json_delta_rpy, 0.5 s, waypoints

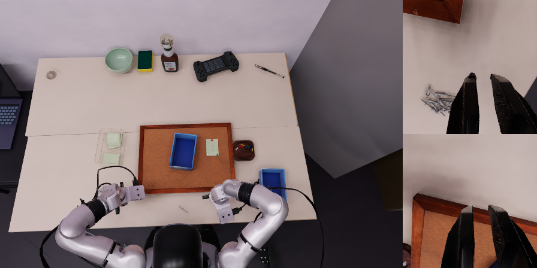R 201 -119 75, 0 -1 -100, -30 95 -1, 15. L 208 233 58, -1 0 -100, -98 -21 1, 13. Camera 67 -46 1130, 35 -2 -94, -3 -100 1

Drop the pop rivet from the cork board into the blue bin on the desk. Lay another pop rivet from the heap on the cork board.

{"right": {"position": {"x": -16.9, "y": 138.2, "z": -24.2}, "rotation": {"roll": 0.0, "pitch": 0.1, "yaw": 29.6}, "grip": 0.19}, "left": {"position": {"x": 17.4, "y": 122.5, "z": -6.3}, "rotation": {"roll": 0.0, "pitch": 0.0, "yaw": 35.1}}}
